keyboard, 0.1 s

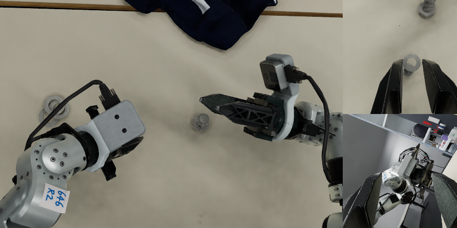R 59 526 81, -91 -37 16, -31 90 31, 52. L -61 613 52, 54 79 29, 48 0 -88, 19. Camera 683, 0 99 13, 100 0 0

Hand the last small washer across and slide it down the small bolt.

L> r2 x19
